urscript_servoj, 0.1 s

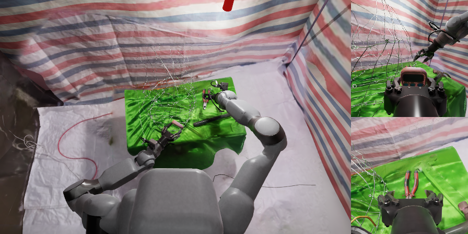R joints 28 54 -99 61 133 -21 9, 710 -262 92, 50 17 -85, 2 -98 -18, 87. L joints 48 -52 30 -108 -46 -1 -20, 477 -42 151, 77 -59 -24, -55 -81 19, 70. Camera 67 -32 1264, 38 0 -92, 1 -100 0
servoj([0.4867, 0.9377, -1.7322, 1.0717, 2.3164, -0.3750, 0.1515]) # right
rq_move(2) # right
servoj([0.8318, -0.9012, 0.5195, -1.8820, -0.8008, -0.0117, -0.3516]) # left
rq_move(51) # left

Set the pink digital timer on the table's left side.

servoj([0.4819, 0.9721, -1.7360, 1.0661, 2.3241, -0.3498, 0.2264]) # right
rq_move(0) # right
servoj([0.8486, -0.8551, 0.5028, -1.9159, -0.8207, 0.0058, -0.3734]) # left
rq_move(170) # left
